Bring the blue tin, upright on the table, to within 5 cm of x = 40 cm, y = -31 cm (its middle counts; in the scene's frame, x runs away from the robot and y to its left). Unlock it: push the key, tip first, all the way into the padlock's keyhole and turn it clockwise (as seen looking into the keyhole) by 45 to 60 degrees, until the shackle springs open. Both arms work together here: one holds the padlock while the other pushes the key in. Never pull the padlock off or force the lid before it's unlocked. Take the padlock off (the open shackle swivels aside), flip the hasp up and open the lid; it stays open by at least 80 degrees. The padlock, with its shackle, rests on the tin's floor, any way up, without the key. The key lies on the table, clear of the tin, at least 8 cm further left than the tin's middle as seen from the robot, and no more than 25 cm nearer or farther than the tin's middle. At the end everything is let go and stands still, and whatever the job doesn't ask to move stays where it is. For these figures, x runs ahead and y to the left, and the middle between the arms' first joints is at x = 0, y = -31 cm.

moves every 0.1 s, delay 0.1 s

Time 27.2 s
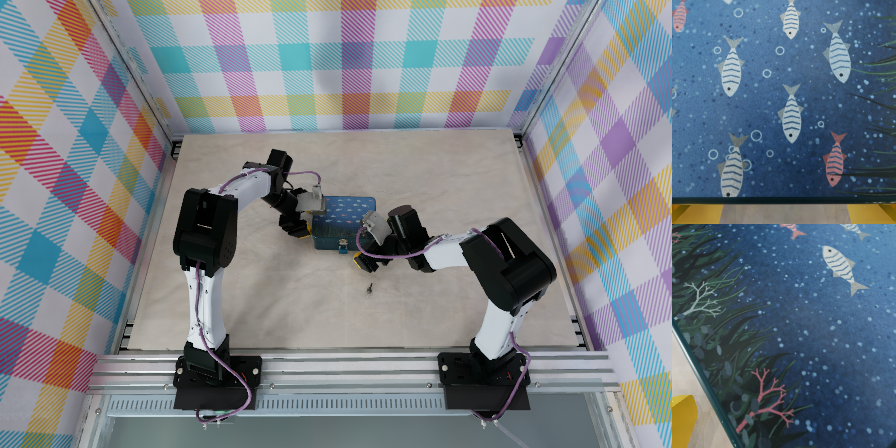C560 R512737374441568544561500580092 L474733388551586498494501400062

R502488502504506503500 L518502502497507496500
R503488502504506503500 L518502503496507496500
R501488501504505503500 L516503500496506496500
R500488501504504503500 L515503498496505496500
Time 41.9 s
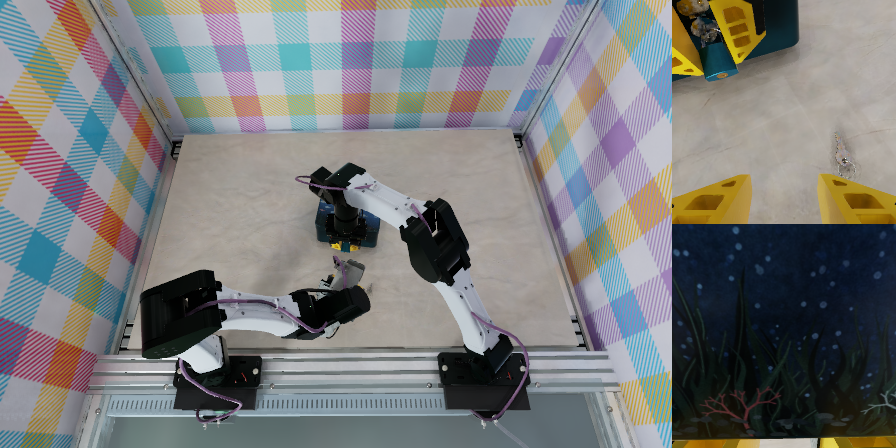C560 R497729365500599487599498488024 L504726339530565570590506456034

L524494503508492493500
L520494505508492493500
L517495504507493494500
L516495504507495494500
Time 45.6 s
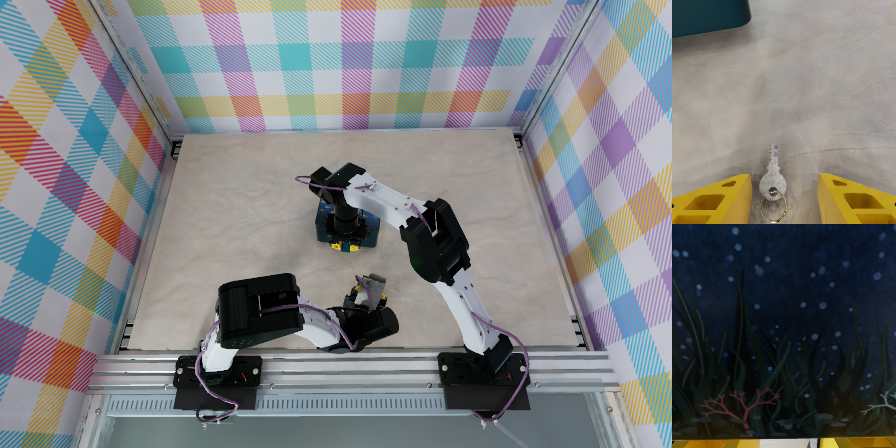C560 R497729365500599487599498488024 L515740340528556578594503465034

L498505504
L497504504
L496505504
L496505504
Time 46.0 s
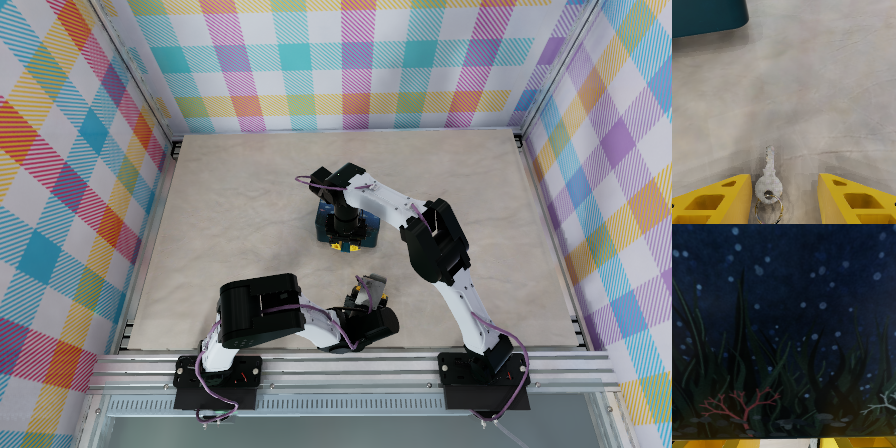C560 R497729365500599487599498488024 L516740340528556578594502465034

L496505504
L496504503
L497504501
L498504499
L498504498
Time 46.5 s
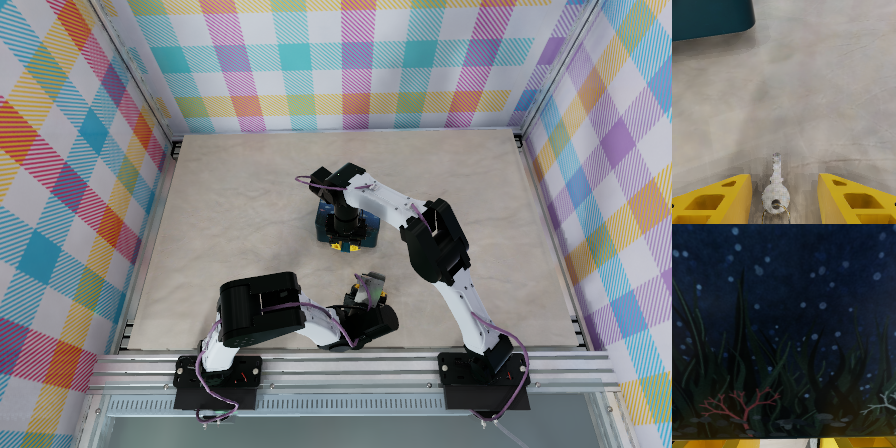C560 R497729365500599487599498488024 L515740342527556578594502466034

L498504498
L498504498
L498504498
L498504498
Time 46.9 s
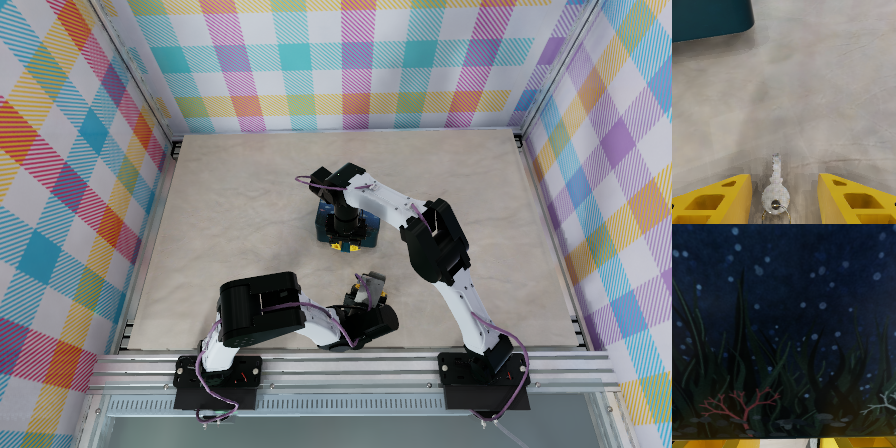C560 R497729365500599487599498488024 L515740342527556578594502466034

L498504498
L498504498
L498503499
L498503499
L498503499
L498500499
L499496499
L498494500
L498492500
L497492500
L496493500
L496495499
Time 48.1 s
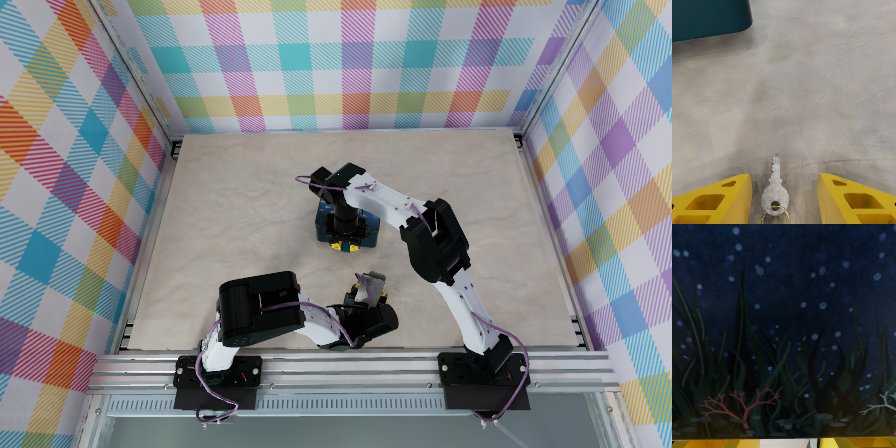C560 R497729365500599487599499488024 L515740342528557578594502465034

L495498499
L495499499
L495501499
L494501499
L494501499
L494501499
L494501499
L494501499
L495501499
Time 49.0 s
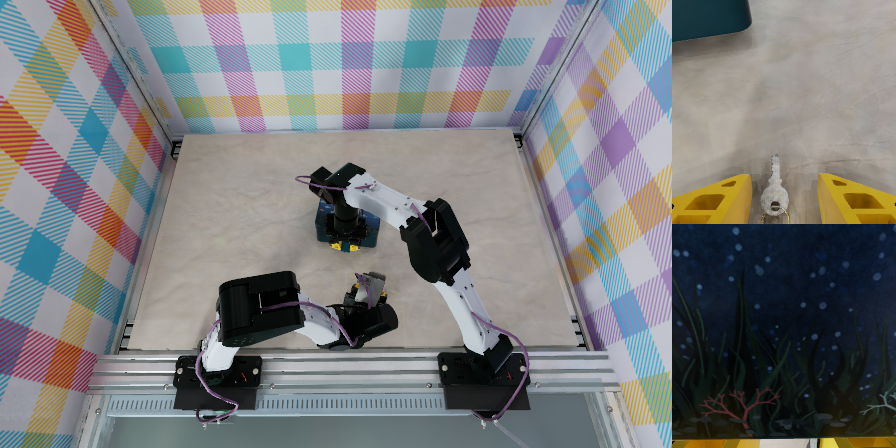C560 R497729365500599487599499488024 L515740342528556578594501465034

L495501499
L496501499
L496501499
L497501499
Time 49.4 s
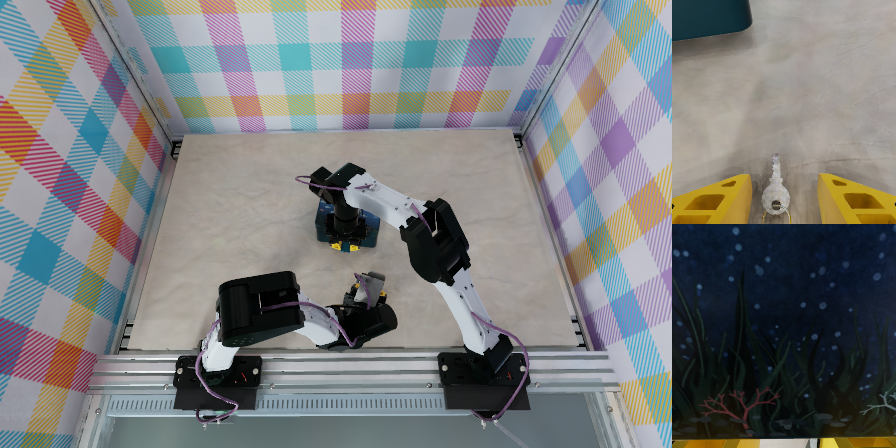C560 R497729365500599487599499488024 L515740342529556578594501465034

L497501499
L497501500
L498501499500500501492
L498501500500500501491
L498501500500500501495
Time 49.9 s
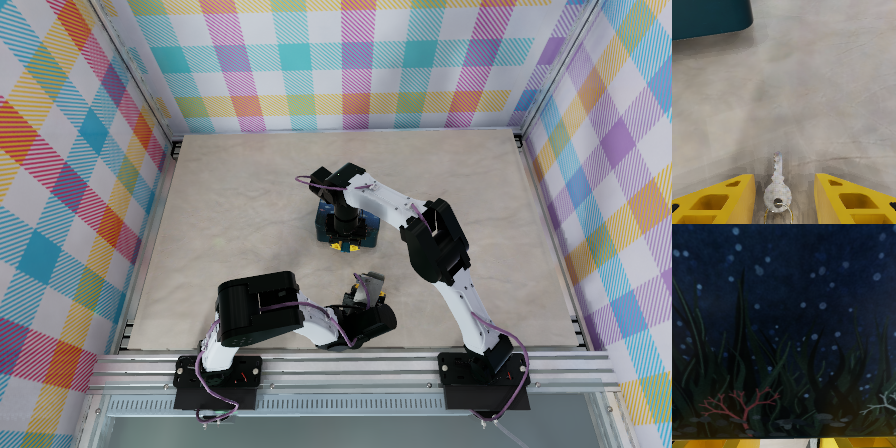C560 R497729365500599487599499488024 L515740341529556577594501465026

hold
hold
hold
L498501500500500501484
L498501500500500501484
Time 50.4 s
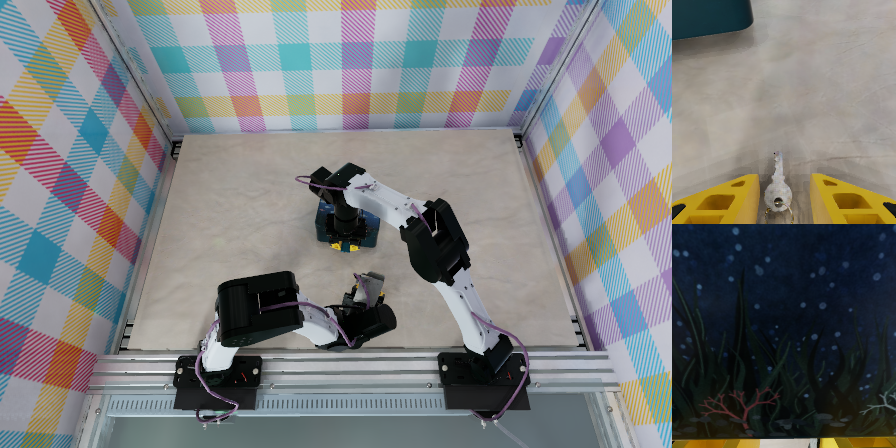C560 R497729365500599487599499488024 L515740341529556577593501464018

L499501500500500501492
hold
hold
hold
L499501500500499501492
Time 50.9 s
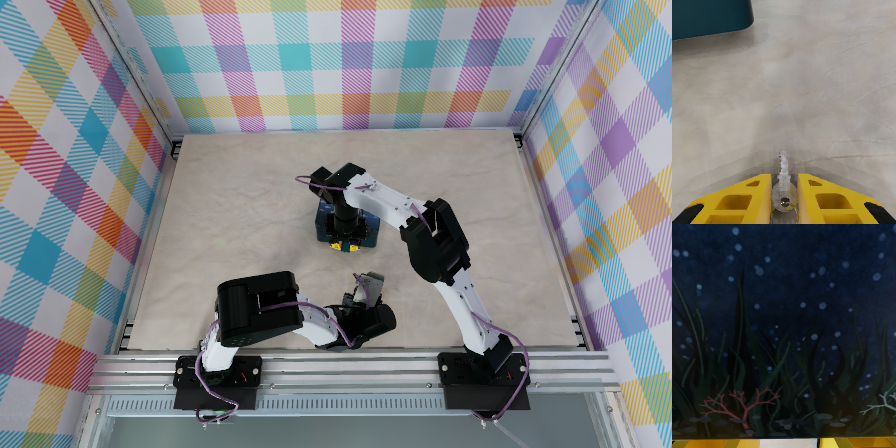C560 R497729365500599487599499488024 L515740341529556577593501464013

L499500500500500501492
L499501500500500501493
L499501500500500501493
L499501500500499501493
L499500500500499501488
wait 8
L499495500
L499489501
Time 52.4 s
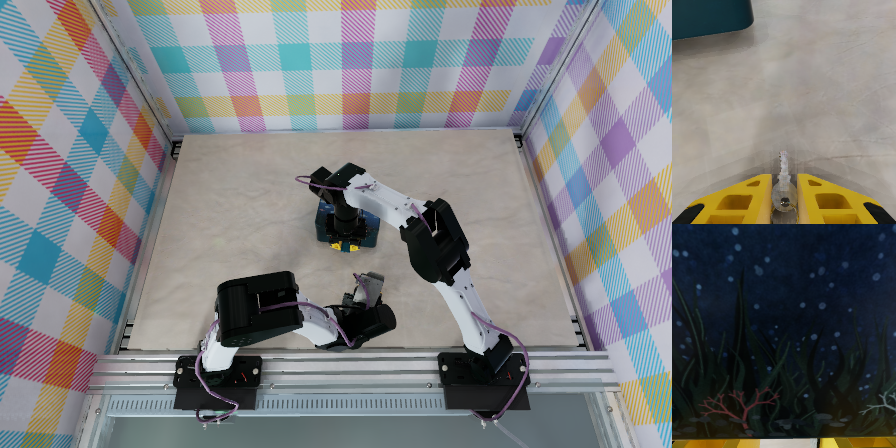C560 R497729365500599487599499488024 L514740341528557577593502464013

L494480503502498498490
L491472506505496494490
L484467512511492488490
L481462518516488482490
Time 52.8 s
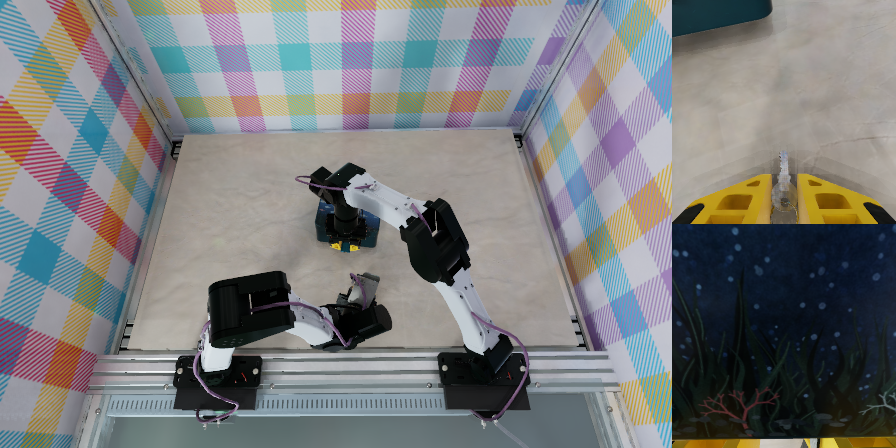C560 R497729365500599487599499488024 L507740340524559577593508465013

L492462519516489480490
L496461521517488477490
L499459521517489475490
L498459521518489474490
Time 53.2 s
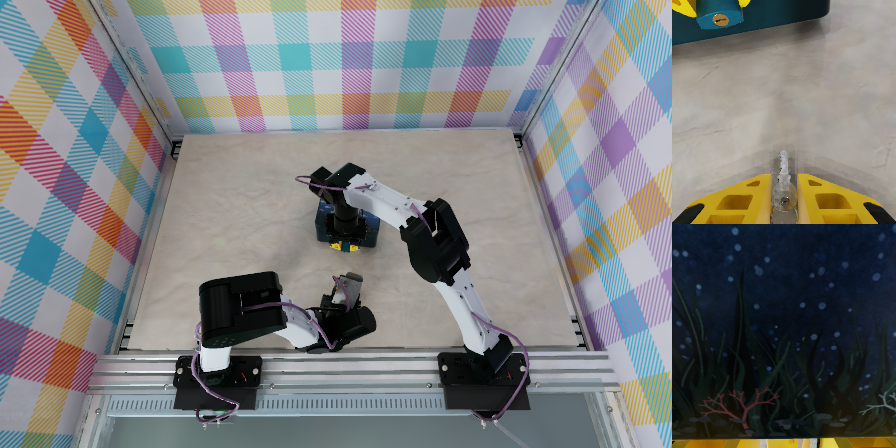C560 R497729365500599487599499488024 L498739343520552583596509472013

L504459519516490476490
L510459520515491476490
L511462520514492477490
L508466520513492479490
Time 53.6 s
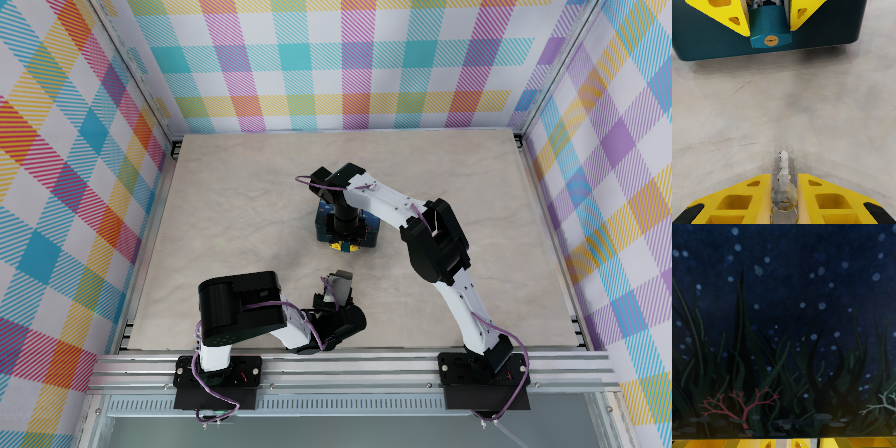C560 R497729365500599487599499488024 L495736346519545587597504477013

L507470519512493481490
L508473517511494482490
L509475517510495484490
L511475517509495484490
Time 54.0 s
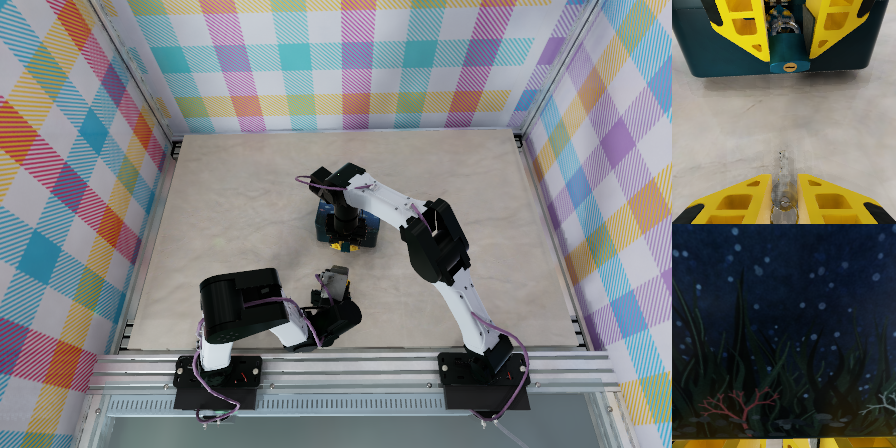C560 R497729365500599487599499488024 L494735349519541589598501479013

L512475517508495484490
L513476514507496485490
L514476511507497485490
L516476509507498485490
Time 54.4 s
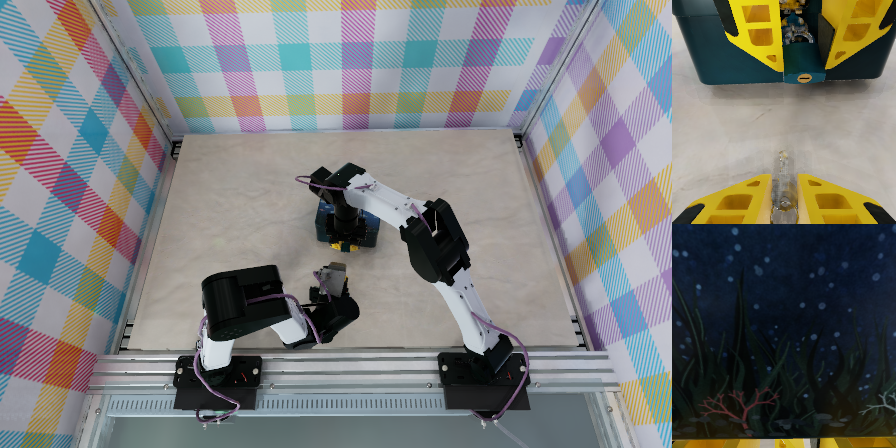C560 R497729365500599487599499488024 L493735351517540590598501481013

L516476509507498485490
L516477509507498485490
L516477509507497485490
L515478508506497485490
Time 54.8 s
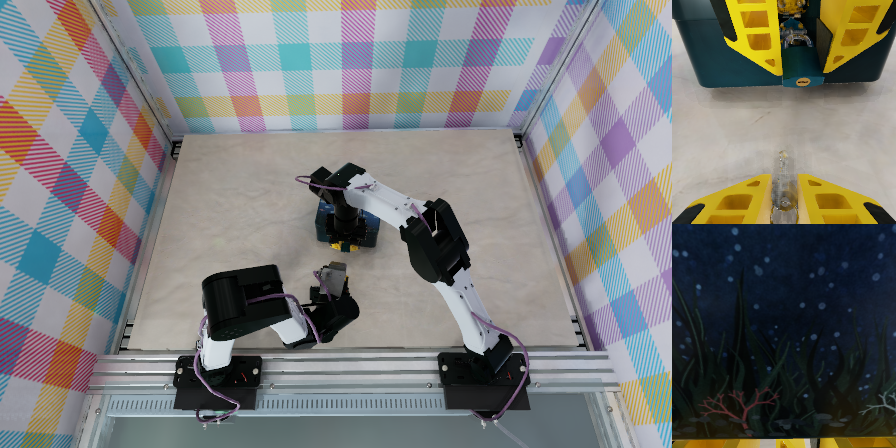C560 R497729365500599487599499488024 L493735351518539590598500481013

L514478507506497486490
L511480506505498488490
L507485504504498490490
L505490503503499493490
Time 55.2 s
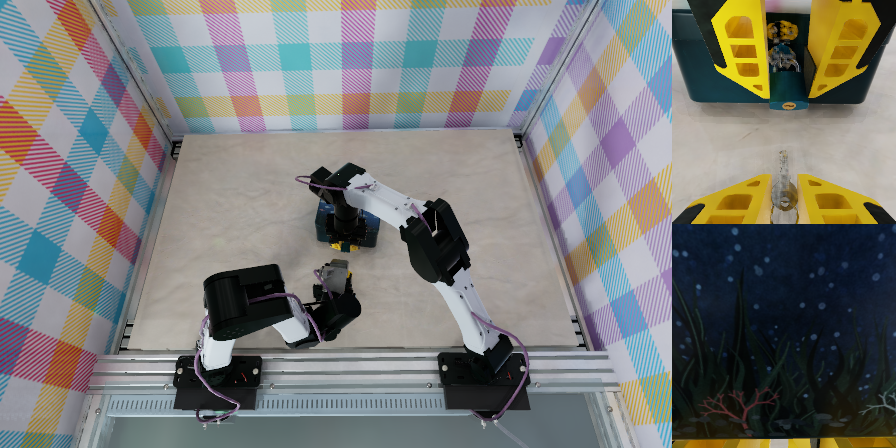C560 R497729365500599487599499488024 L496731352520534592598493482013

L503493502502499495490
L502497501
hold
hold
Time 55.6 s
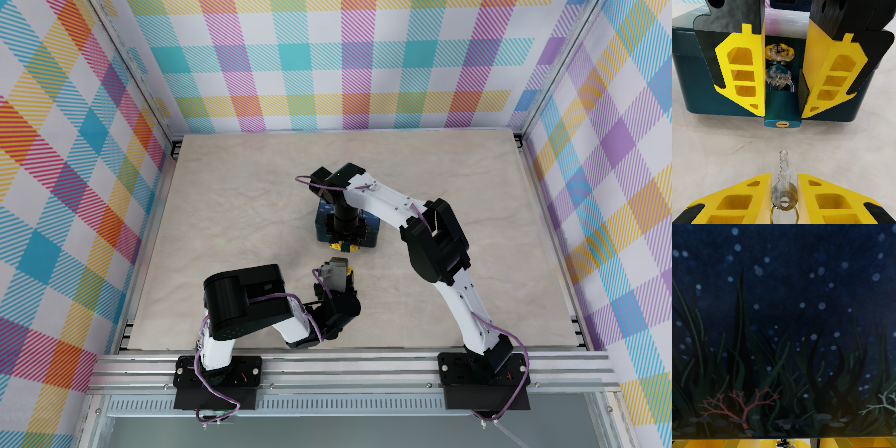C560 R497729365500599487599499488024 L497729353520531593598489482013

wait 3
L500501502
L500500504
L501500506
L503500508
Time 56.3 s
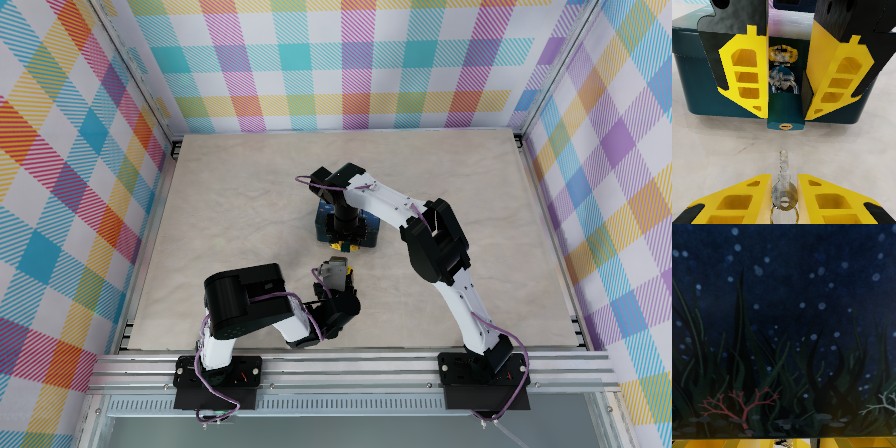C560 R497729366500599487599499488024 L496729354519531593598489484013

L504500508
L505500505499503501490
L506500503499504501490
L507500503499504502490
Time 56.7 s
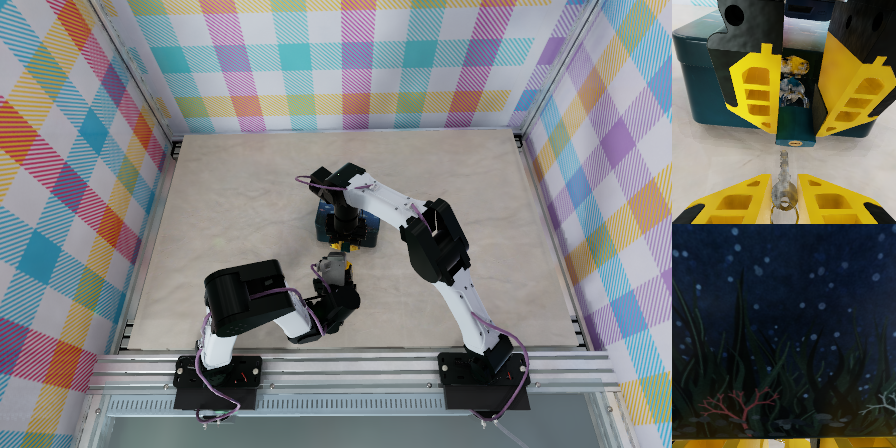C560 R497729366500599487599499488024 L496728357517531594598488486013

L506500502499504502490
L506501501499504502490
L505502499499505502490
L505502498499505502490
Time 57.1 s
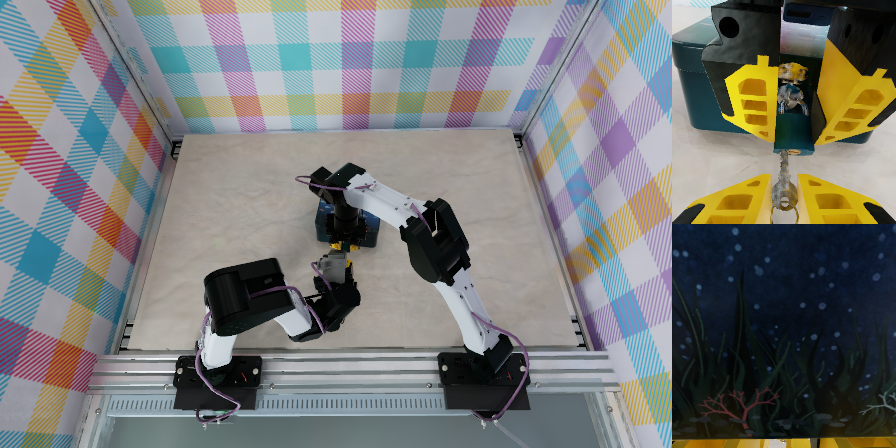C560 R497729366500599487599499488024 L496728358517530594598488486013

L505502498499504502490
L504503498499504502490
L504503498499503502490
L502502498
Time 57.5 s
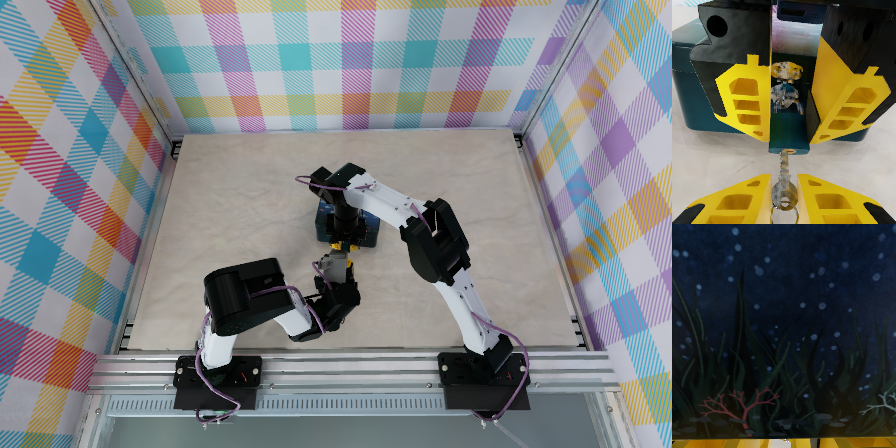C560 R497729366500599487599499488024 L497728358519531593598489484013

L501501499
hold
hold
hold
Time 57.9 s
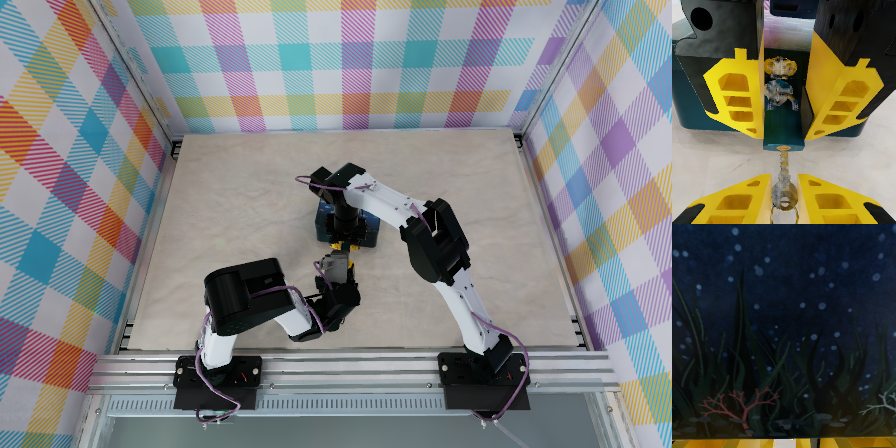C560 R497729366500599487599499488024 L497728358520532593598489483013

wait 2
L500500501
L500500502
L500500503
L500500504
L500500504
L501500503
L501500503
L501500502
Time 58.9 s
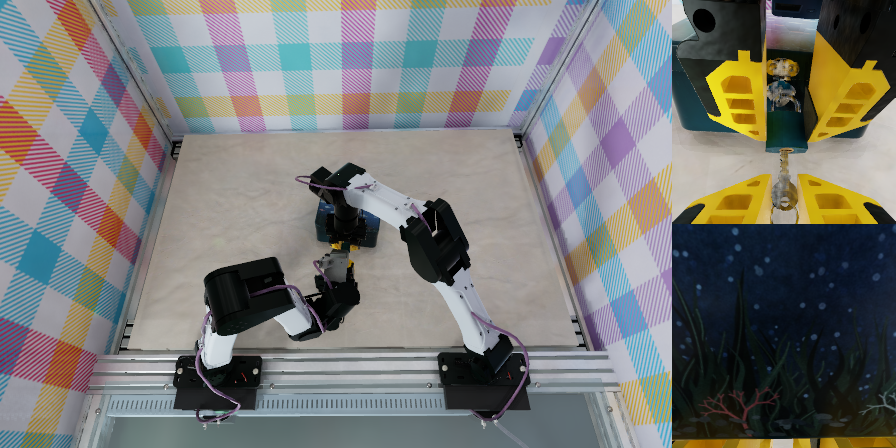C560 R497729366500599487599499488024 L497728358520532593598490483013

L501500502
hold
hold
hold
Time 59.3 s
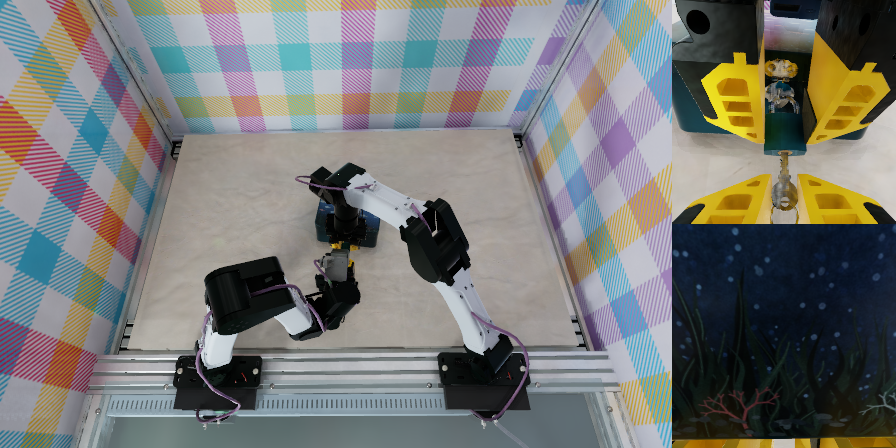C560 R497729366500599487599499488024 L497729359520532593598490483013

hold
L500499502
L500499503
L501498505501500499490
L501498507
L501497509502500499490
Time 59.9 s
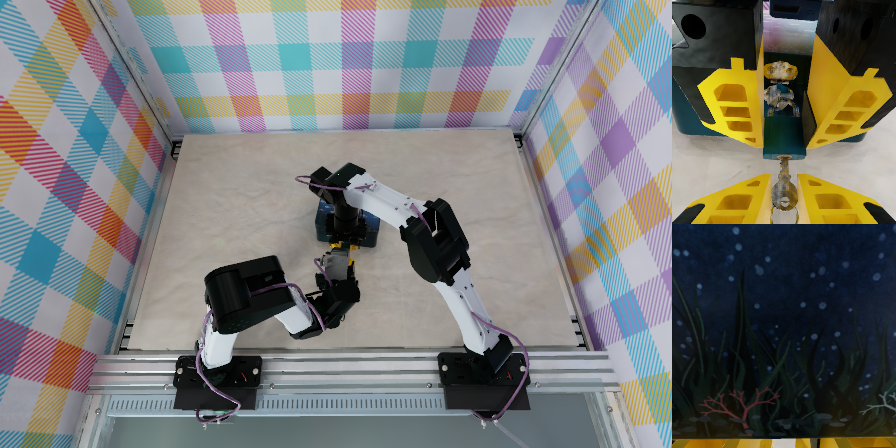C560 R497729366500599488599499488024 L498729360520532593598490483013

L501497510
R501499497 L502496509
R501499495 L502496507
R500499494 L501496506
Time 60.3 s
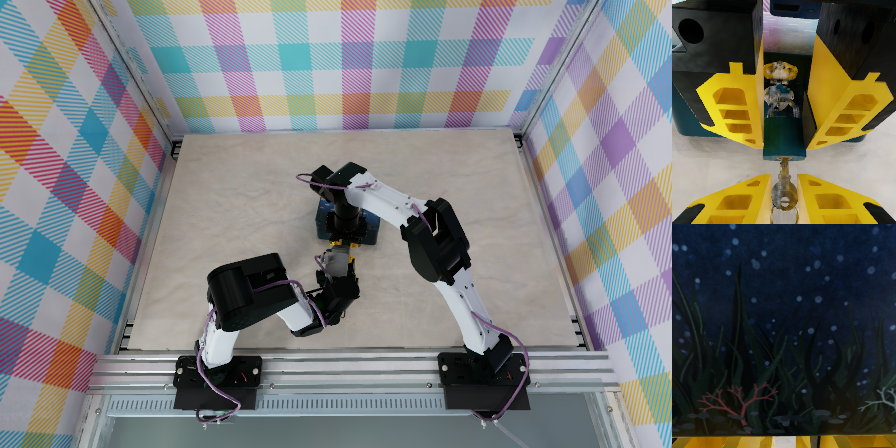C560 R498729368500599490599499487024 L498729361520531593598491482013

R500499493497500500490 L501495505
R500499493497500500490 L500496504
R500499494497500500490 L500496504
R500499494 L500496503
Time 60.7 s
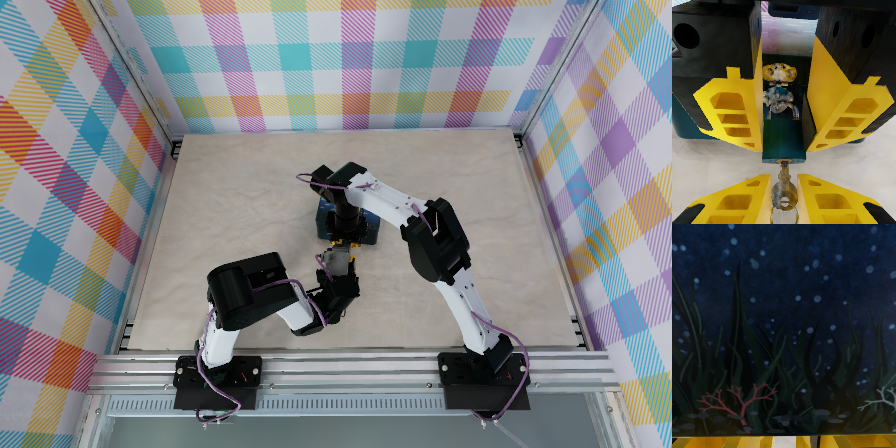C560 R498729368500599490599499487024 L498729362520531593598491482013

R500499494 L500496503
R500499495 L500497502
R500500497 L499498501
hold
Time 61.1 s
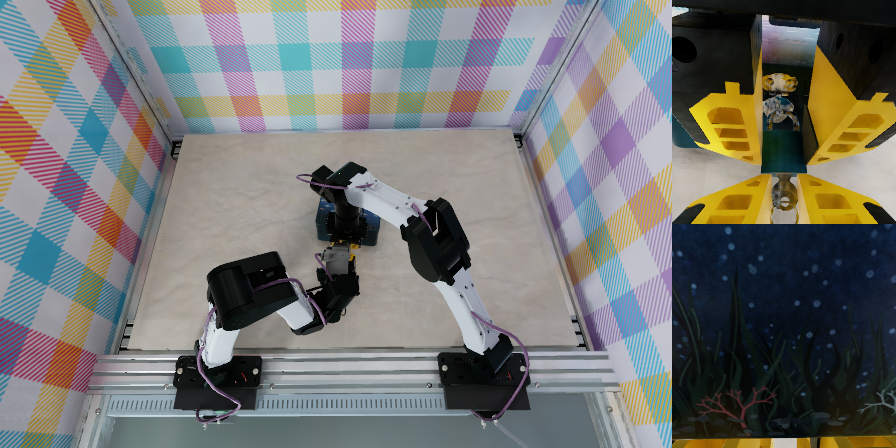C560 R498729367499599488599499487024 L498728362521531593598490482013

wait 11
L499499500502499503490
L499499500502498506490
L500499500503497513490
L500499500503495518490
R501501498 L500500500503494523490
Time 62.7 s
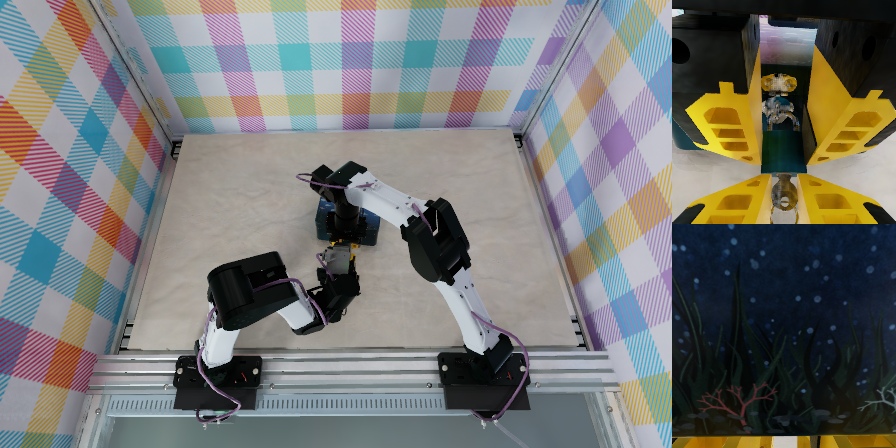C560 R497728367499599488599499487024 L498728363518530594598495483013

R501502498 L500500499503494525490
R501502497 L500500499504494526490
R501502497 L500500499504494526490
R501501497 L500499499503494526490
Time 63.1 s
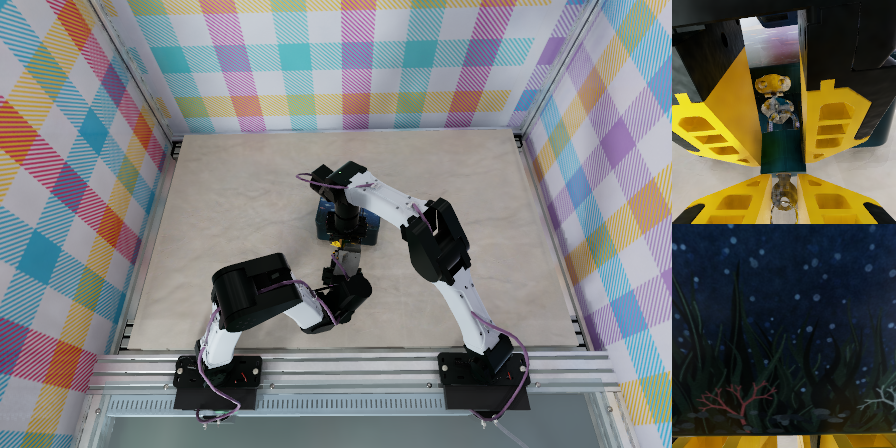C560 R498728367500599489599499487024 L499728363506529596598518489013

R500502497 L500499499503494527490
R500502497 L499499499503494527490
R500502496 L499499498503494527490
R500502496 L499499498503494527490
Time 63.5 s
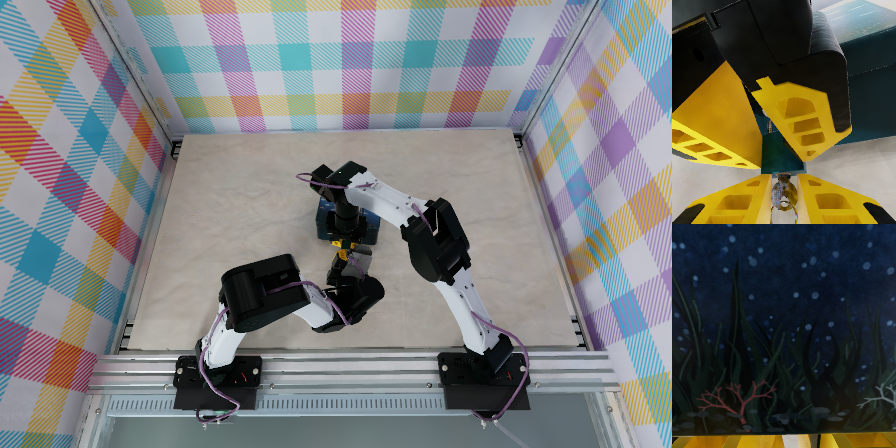C560 R498728367500599489599499487024 L499728363494526597591540495013

R500502496 L499499498502494527490
R500502496 L499499498502494528490
R500502496 L499499498502494528490
R499502495 L499499498502495526490
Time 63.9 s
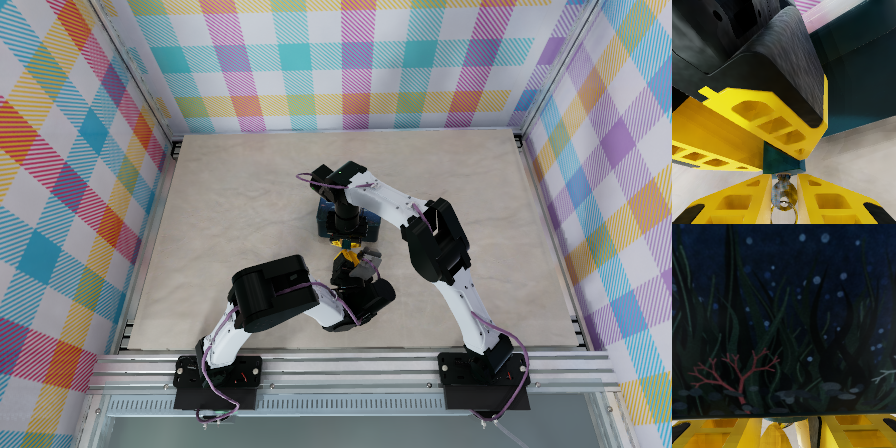C560 R498728367500599489599498487024 L499729364485521597582558500013

R499502495 L498499497502495524490
R499502495 L498499497501497518490
R499502495 L498499497501498514490
R499502495 L498499497499500506490
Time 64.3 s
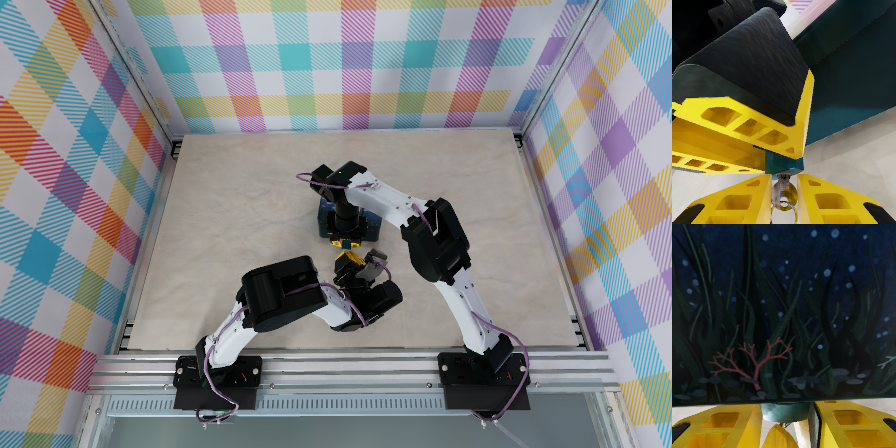C560 R498728367500599489599498487024 L499729364478516596570571504013

R499502495 L498499497498501498490
R500502496 L498499497496502490490
R500502496 L498499497494504483490
R500502496 L498499496492506479490
